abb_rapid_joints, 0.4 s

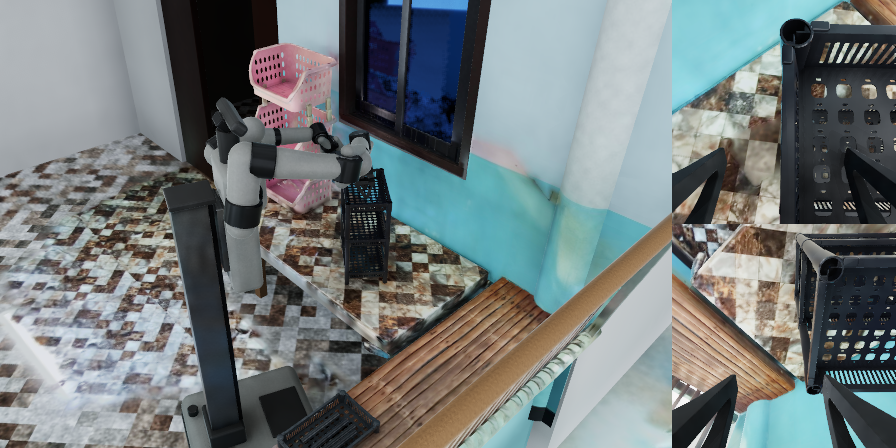R joints -78 4 -75 -78 -19 -4 -78, 454 124 443, 13 -4 -99, 33 94 0, 57. L joints -19 57 -11 -91 43 43 -23, 557 390 348, 61 -21 -76, -31 -95 2, 81. Camera -291 -1429 1482, 31 76 -56, 93 -38 0
T_ROB_R: MoveAbsJ [-78.4,4.4,-75.1,-77.7,-18.6,-4.3,-77.5], vmax, fine, tool0;
T_ROB_R: g_MoveTo 57.2;
T_ROB_L: MoveAbsJ [-19.0,57.5,-10.9,-90.8,43.1,42.6,-23.2], vmax, fine, tool0;
T_ROB_L: g_MoveTo 80.9;

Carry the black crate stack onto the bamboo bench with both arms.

T_ROB_R: g_MoveTo 58.0;
T_ROB_L: MoveAbsJ [-18.7,57.8,-10.6,-91.7,43.0,42.0,-22.6], vmax, fine, tool0;
T_ROB_L: g_MoveTo 82.0;
